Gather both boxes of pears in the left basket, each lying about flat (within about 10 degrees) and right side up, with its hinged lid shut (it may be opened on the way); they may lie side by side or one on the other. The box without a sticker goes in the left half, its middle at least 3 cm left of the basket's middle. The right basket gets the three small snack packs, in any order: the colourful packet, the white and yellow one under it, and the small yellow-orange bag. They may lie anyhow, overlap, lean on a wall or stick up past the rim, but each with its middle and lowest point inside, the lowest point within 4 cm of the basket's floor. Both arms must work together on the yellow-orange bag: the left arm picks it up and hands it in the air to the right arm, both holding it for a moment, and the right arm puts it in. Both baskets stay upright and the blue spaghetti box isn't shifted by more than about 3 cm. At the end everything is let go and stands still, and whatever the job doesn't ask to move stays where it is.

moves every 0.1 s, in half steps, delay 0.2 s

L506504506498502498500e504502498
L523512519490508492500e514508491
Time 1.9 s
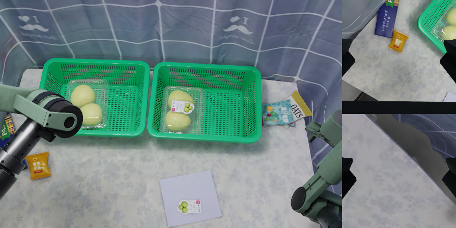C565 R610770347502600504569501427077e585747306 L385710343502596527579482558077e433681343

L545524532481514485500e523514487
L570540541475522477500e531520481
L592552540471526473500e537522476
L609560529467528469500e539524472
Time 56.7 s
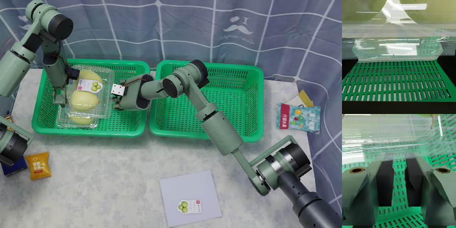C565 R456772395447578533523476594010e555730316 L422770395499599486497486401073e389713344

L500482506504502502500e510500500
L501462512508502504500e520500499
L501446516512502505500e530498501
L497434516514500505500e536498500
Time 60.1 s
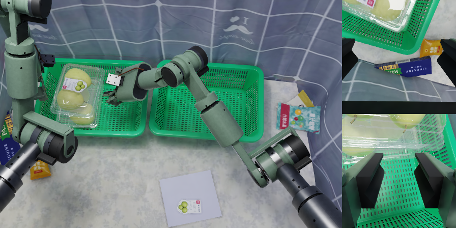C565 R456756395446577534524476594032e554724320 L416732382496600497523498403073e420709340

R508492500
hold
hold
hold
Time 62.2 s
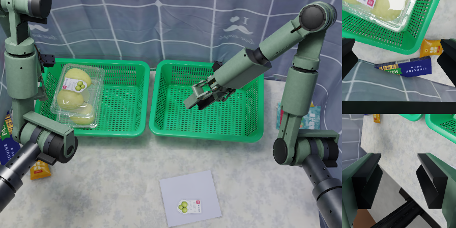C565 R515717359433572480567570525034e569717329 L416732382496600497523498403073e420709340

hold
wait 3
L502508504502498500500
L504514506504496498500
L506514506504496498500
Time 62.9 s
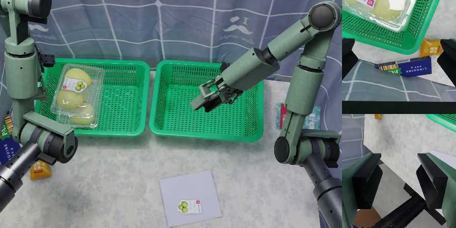C565 R518716358433571478567571521034e570716330 L416732382496600497524498403073e420710340

L504512506504496498500
L504508504
L502508502502496500500
L502510502502494500500
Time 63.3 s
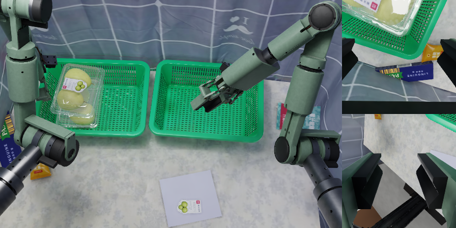C565 R518716358433571478567571521034e570716330 L417734383497600500526501403073e421712339

L502510502502494498500
L502510500
L500508500500496500500e488510499
L500508502502494500500e488508501
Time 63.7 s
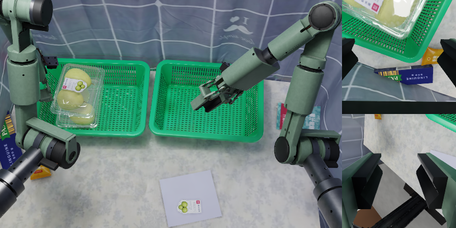C565 R518716358433571478567571521034e570716330 L417736384498600501530502405073e421713338

L500508502
L500506500
L500504500500496498500
L500504500
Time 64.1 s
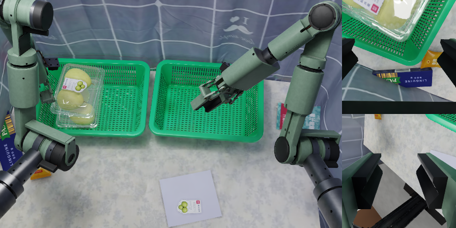C565 R518716358433571478567571521034e570716330 L418738384499600502532502405073e420715337

L500504500
L500506500502498500500
L500506500502496500500
L500504498e488506501
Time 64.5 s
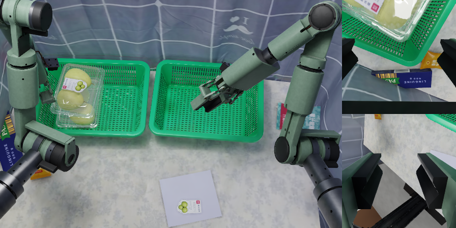C565 R518716358433571478567571521034e570716330 L418739384499600502534502406073e420716337

L500504500500496500500e484506503
L500506500
L500506500
L500504500500498500500
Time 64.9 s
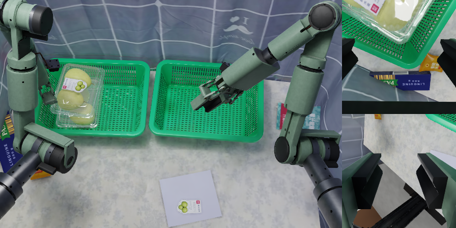C565 R518716358433571478567571521034e570716330 L418740384499600503537503407073e418717337

L500502500
hold
hold
hold
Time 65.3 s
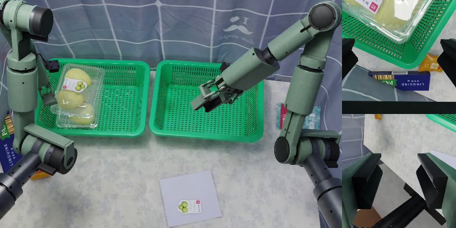C565 R518716358433571478567571521034e570716330 L418740384499600503537503407073e418718336

hold
L498504498500496500500e500506496
L496516490500488500500e500516490
L493530482500478498500e499530482
L491544474500470498500e497542472
L486554465500462500500e496552464
L482564455500456500500e496562454
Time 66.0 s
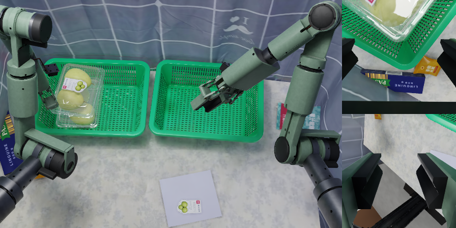C565 R518716358433571478567571521034e570716330 L416745381500600503549503413073e418722333

L480570447498450498500e494566446
L477572439498446498500e493566440
L475572433498444500500e493566434
L473570429498442498500e491564430
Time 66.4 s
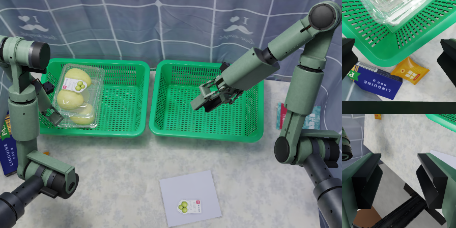C565 R518716358433571478567571521034e570716330 L413758371499600503577502437073e417735324

L473564425498442498500e491558428
L473560423498442498500e493554426
L473554425498446498500e493546430
L475546429496450500500e493540434
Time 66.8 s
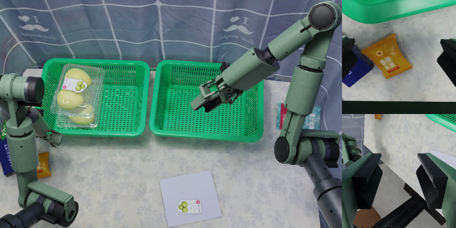C565 R518716358433571478567571521034e570716330 L407772356500600502597501477073e415748309

L477538437496456500500e493530442
L482530447498466500500e496524450
L486520461498474500500e496518462
L493512476500486500500e497510478
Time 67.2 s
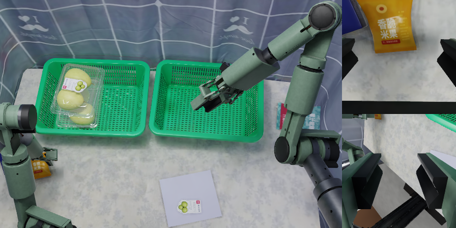C565 R518716358433571478567571521034e570716330 L402781342500600500599500513073e414755296

L498504492e500504492
hold
hold
hold
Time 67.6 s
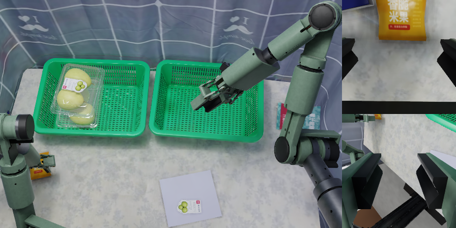C565 R518716358433571478567571521034e570716330 L401783338499600500598501522073e413758291

hold
L498524510e495506488
L495572526e484518465
L495584524e482520459
L496546506e489510478
L500510500
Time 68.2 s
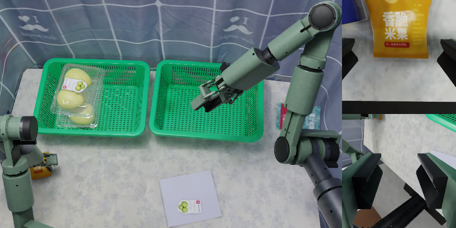C565 R518716358433571478567571521034e570716330 L400792342499600501598500522073e412759288

hold
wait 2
L500500500500498500494
L500500500500498500494
L500500500500500500494
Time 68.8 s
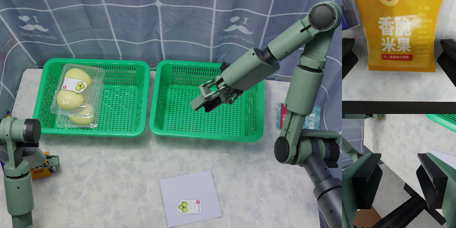C565 R518716358433571478567571521034e570716330 L400796342499600500597501522073e411761285

L500500500500500500488
L500500500500500500488
L500500500500500500488
L500500498500500500488
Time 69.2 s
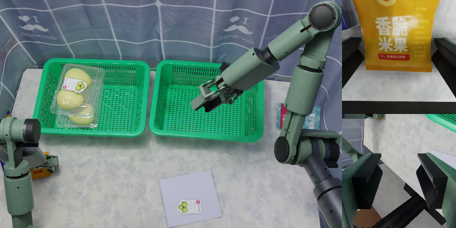C565 R518716358433571478567571521034e570716330 L400795343500600501597500522062e411761285

L500500498500500500494
L500500500498500500494
L500500500500500500494
L500500500500500500504
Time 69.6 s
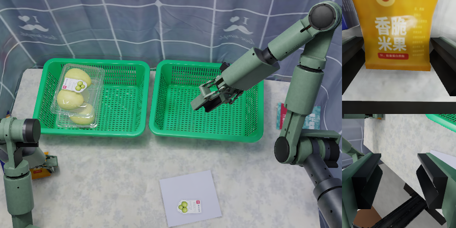C565 R518716358433571478567571521034e570716330 L400795343500600501597500522059e411761285

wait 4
L512488501504502498500e500500500
L540460504512512495500e502498502
L574430501520526491500e502496504
L596412490526536489500e504496504
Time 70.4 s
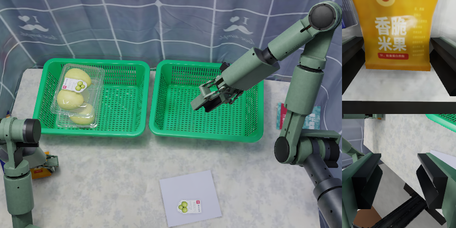C565 R518716358433571478567571521034e570716330 L402793343500600503598499520059e411760285

L595418474524540489500e504496502
L578436464520536491500e504496500
L549460472512524495500e504498500
L517486487504508500500e502498502
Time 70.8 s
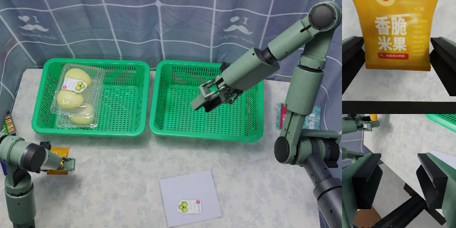C565 R518716358433571478567571521034e570716330 L421776340511598518599490494059e411760286

L504496500
hold
hold
hold
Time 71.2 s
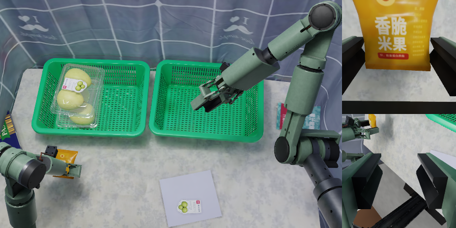C565 R518716358433571478567571521034e570716330 L425773337513597521599490486059e412759286

L510494510504506498500e500498504
L542482536512520495500e501494518
L583466564522538493500e502486534
L622448579530554489500e502480548
L656430579533564486500e503474560
L677418564535570484500e503468566
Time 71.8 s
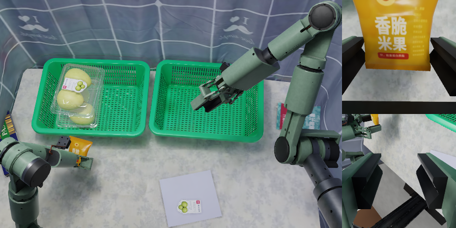C565 R518716358433571478567571521034e570716330 L439767346523593528593488465059e412757291

L684414538535572482500e503464566
L677416512529566481500e503464562
L660422491523558481500e505462556
L629432478519550485500e504466548
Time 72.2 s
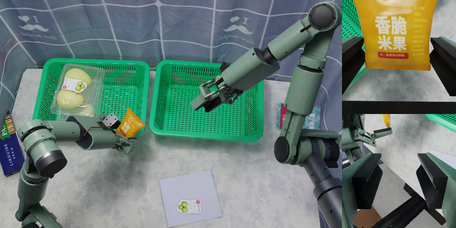C565 R518716358433571478567571521034e570716330 L476751357550581531561493421059e413751303

L591450478514536489500e502474536
L555470484508520492500e501484520
L520488493504508496500e498494506
hold
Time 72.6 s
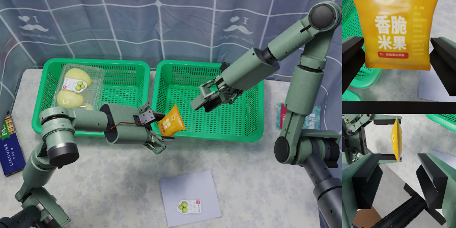C565 R518716358433571478567571521034e570716330 L501738353567571522532499405059e413745312

hold
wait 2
R482520499e504516492
R441562489502500500500e511552471
R413594472e518576457
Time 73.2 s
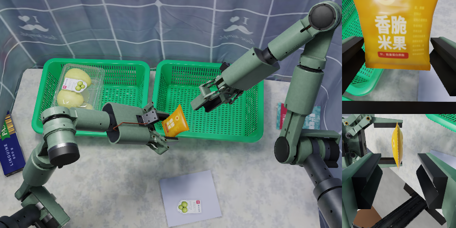C565 R517716358433571478567571521034e570718329 L502737352568570521530500405059e413744313

R426580467498498500500e516562461
R469536481e507526484
R494508496
hold
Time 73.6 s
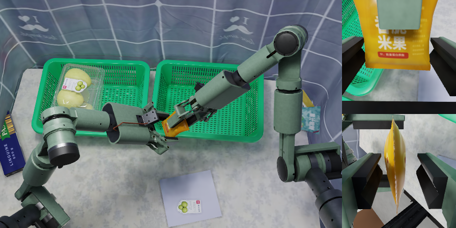C565 R504732353433571478567571521034e573729323 L502737352568570521530500405059e413744313

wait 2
R500500500500500500495
R500500500500500500495
R500500500500500500495
R500500500500500500490
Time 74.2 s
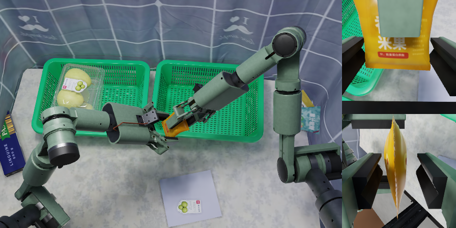C565 R503732353433571478567571521032e573729322 L502737352568570521530500405059e413744313

R500500500500500500490
R500500500500500500490
R500500500500500500491
R500500500500500500491
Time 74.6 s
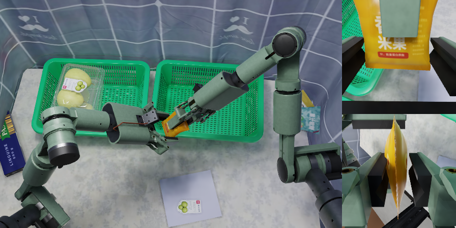C565 R503732353433570478567571521018e573729322 L502737352568570521530500405059e413744313

R500500500500500500493
R500500500500502500495
R500500500500500500495
R500500500500500500495
